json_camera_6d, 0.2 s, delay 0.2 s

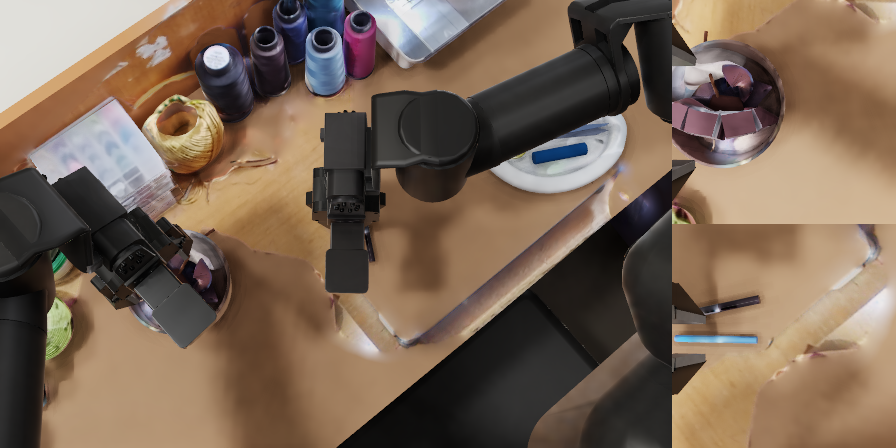R 12 -8 940, 0 26 96, -100 -1 0, 23. L -214 57 848, 0 27 96, -72 67 -18, 69. Camera 965, 0 -26 -96
{"right": {"position": [0.012, -0.008, 0.940], "rotation": [-0.013, 0.964, -0.264, -1.000, -0.013, 0.002], "gripper": 0.023}, "left": {"position": [-0.214, 0.057, 0.848], "rotation": [0.697, 0.691, -0.192, -0.717, 0.672, -0.184], "gripper": 0.069}}

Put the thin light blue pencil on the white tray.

{"right": {"position": [0.011, -0.007, 0.952], "rotation": [-0.021, 0.965, -0.262, -1.000, -0.021, 0.003], "gripper": 0.024}, "left": {"position": [-0.214, 0.057, 0.848], "rotation": [0.697, 0.691, -0.192, -0.717, 0.672, -0.185], "gripper": 0.069}}
